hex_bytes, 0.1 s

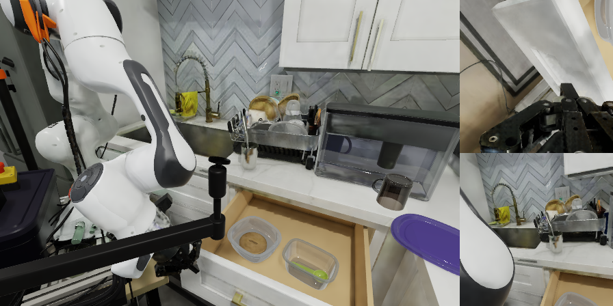R -88 490 368, 42 89 20, 80 -47 37, 0. Camera 664, 0 42 91, 100 0 0

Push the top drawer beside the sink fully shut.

800800800800800800FE4
